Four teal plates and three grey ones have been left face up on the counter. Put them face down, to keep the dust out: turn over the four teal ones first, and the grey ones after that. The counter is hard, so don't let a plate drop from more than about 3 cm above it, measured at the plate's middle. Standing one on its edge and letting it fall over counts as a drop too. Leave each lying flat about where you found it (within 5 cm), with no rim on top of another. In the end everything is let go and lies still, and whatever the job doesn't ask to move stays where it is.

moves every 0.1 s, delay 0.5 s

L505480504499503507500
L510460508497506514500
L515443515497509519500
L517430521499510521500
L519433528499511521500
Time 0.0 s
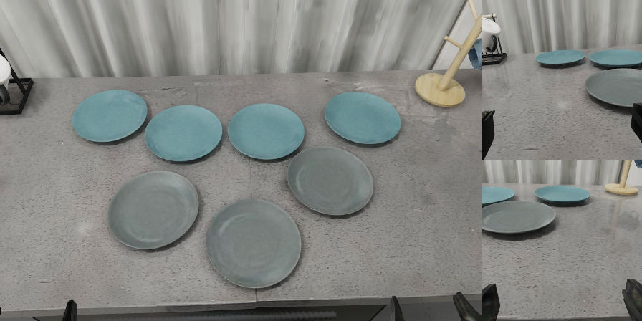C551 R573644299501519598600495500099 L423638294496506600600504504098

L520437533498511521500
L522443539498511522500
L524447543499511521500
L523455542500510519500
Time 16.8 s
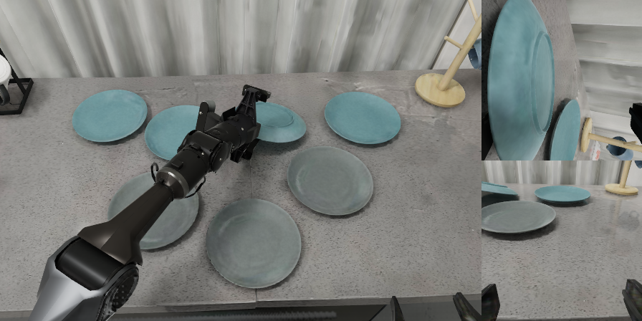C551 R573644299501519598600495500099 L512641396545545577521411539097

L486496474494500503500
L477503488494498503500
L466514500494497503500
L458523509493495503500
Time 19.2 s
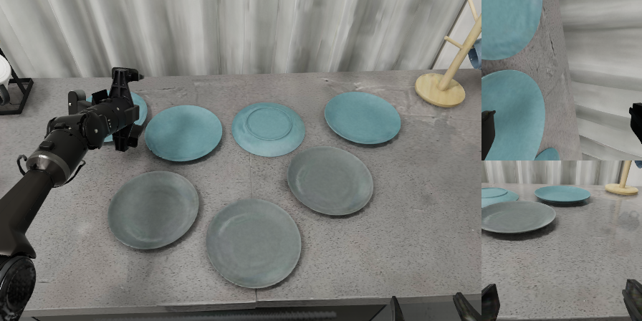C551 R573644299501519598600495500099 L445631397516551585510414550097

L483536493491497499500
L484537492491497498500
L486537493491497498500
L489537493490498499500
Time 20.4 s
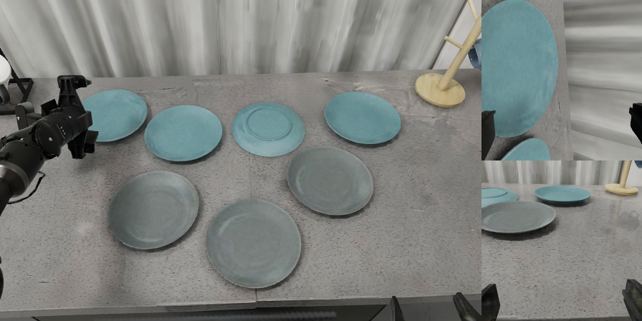C551 R573644299501519598600495500099 L420633395502549587502413549097

L503535495490501498500
L503535495490501498500
L503535495490501498500
L503532496491501498500
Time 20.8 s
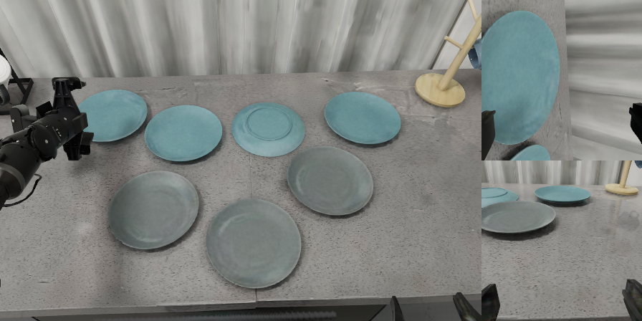C551 R573644299501519598600495500099 L417634394500548588501412548097

L502526497493501498500
L502517498495501499500
L501508499
hold
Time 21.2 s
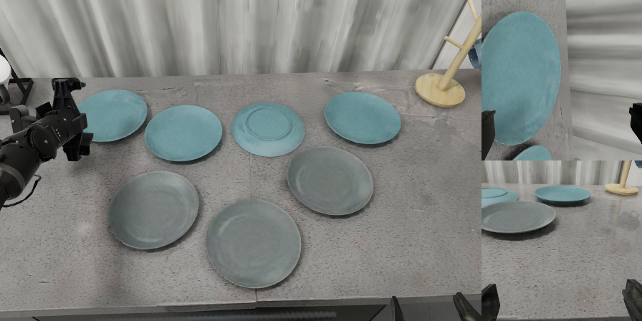C551 R573644299501519598600495500099 L417635394500549587501413549097

hold
hold
L502508508
L505516514500499499500
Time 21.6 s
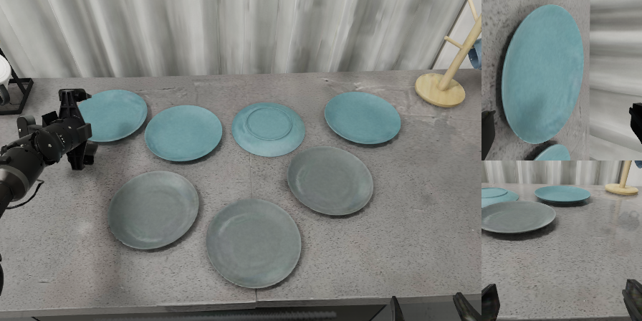C551 R573644299501519598600495500099 L418642393502555583500417555097

L505514513
L504511513
L504507512503500501500
L504502511504500501500
L504498512504500500500
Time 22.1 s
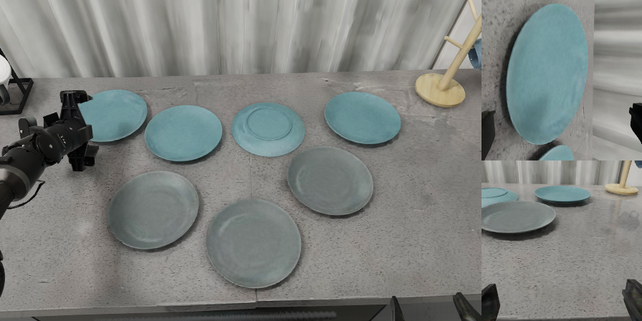C551 R573644299501519598600495500099 L418644393502557582500418557097

L504500513
L505501513
L505501510
L505501509
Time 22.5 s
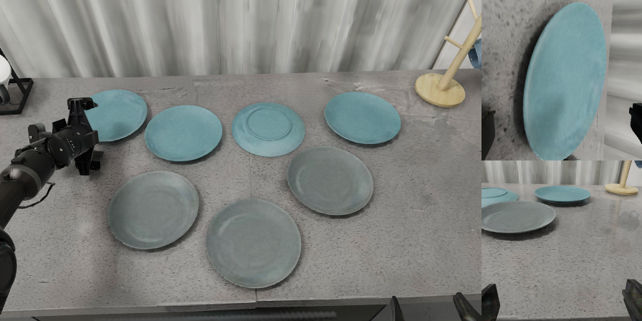C551 R573644299501519598600495500099 L418651396501558582498418558097

L505501509
L506500509
L506500507
L506500504
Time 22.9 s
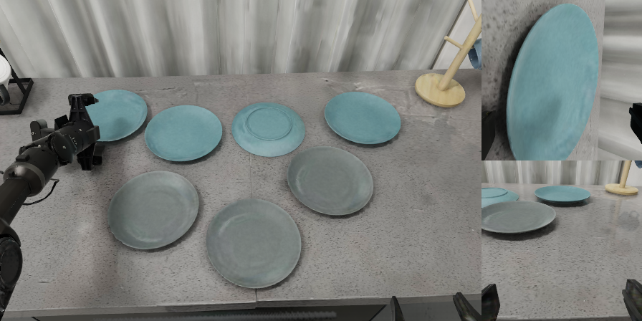C551 R573644299501519598600495500099 L417651400500555583498417555097

L506500502
L505500501
L505501501
L505500501
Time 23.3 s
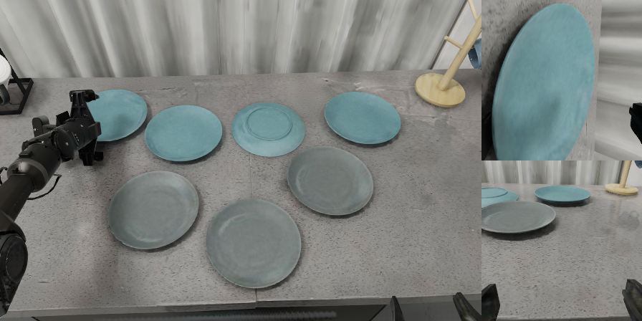C551 R573644299501519598600495500099 L417651403500555584497416555097

L505500501
L504500500
L503501500
hold
